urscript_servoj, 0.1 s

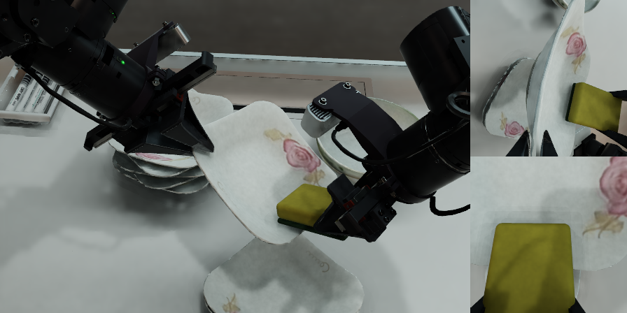R joints 23 91 83 -62 -24 -25, 302 -107 177, 11 50 -86, 79 -57 -23, 47. L joints -26 103 100 -60 31 -33, 352 40 211, 10 -65 -76, -2 -76 65, 9. Camera -25 -28 609, 67 5 -74, 8 -100 0
servoj([0.3942, 1.5857, 1.4554, -1.0867, -0.4232, -0.4358]) # right
rq_move(118) # right
servoj([-0.4532, 1.8013, 1.7478, -1.0397, 0.5445, -0.5824]) # left
rq_move(229) # left

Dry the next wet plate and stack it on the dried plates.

servoj([0.4496, 1.7088, 1.5979, -1.0854, -0.3890, -0.3760]) # right
rq_move(248) # right
servoj([-0.4532, 1.8002, 1.7498, -1.0344, 0.5555, -0.5833]) # left
rq_move(255) # left
